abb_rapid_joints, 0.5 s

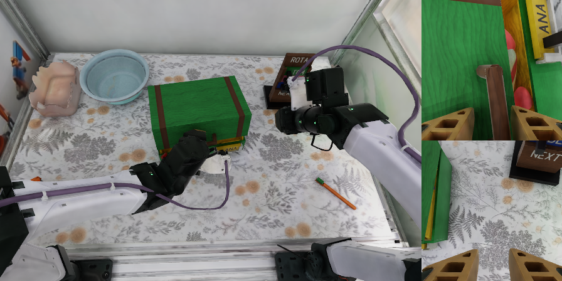R joints 10 78 60 -36 1 -1, 353 -246 167, 57 9 -82, 17 -99 1, 24. L joints -57 95 48 13 -28 63, 308 -18 126, 79 -35 -50, -52 3 -85, 29. Camera -5 1 702, 48 -7 -88, -4 -100 6
T_ROB_R: MoveAbsJ [9.9,78.0,59.8,-35.9,0.6,-0.7], vmax, fine, tool0;
T_ROB_R: g_MoveTo 23.5;
T_ROB_L: MoveAbsJ [-57.1,95.0,48.4,13.4,-28.5,62.9], vmax, fine, tool0;
T_ROB_L: g_MoveTo 29.0;

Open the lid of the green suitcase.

T_ROB_R: g_MoveTo 23.8;
T_ROB_L: MoveAbsJ [-41.7,99.3,86.9,-27.8,-9.2,59.1], vmax, fine, tool0;
